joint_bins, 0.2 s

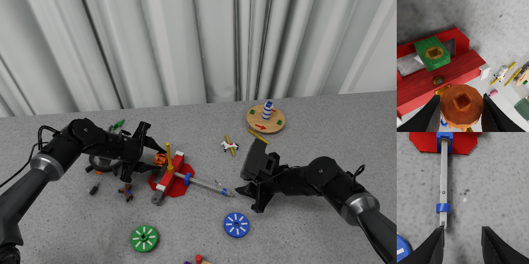R joints 2 85 -55 48 45 -93, 347 -175 61, 40 53 -75, 87 -48 12, 33. L joints -19 114 -100 -42 57 -58, 432 29 76, 19 -67 -72, 73 -39 55, 34. Camera 2 -30 654, 66 -7 -75, -10 -99 0

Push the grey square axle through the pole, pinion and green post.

129 128 128 128 126 129 82 128 128 127 128 128 128 0
